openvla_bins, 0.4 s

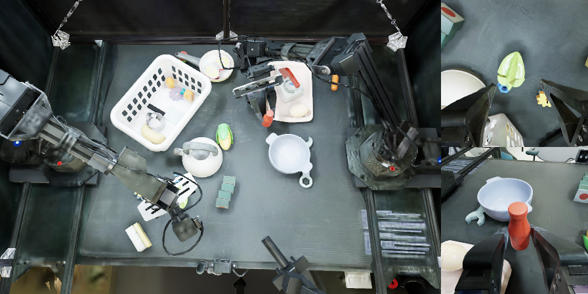R 140 -92 927, 31 95 -1, -95 31 -5, 28. L -126 137 843, 5 26 97, -83 55 -11, 61. Camera 925, -1 -32 -95

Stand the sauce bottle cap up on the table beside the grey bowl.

128 131 137 127 128 128 0 128 128 128 128 128 128 255
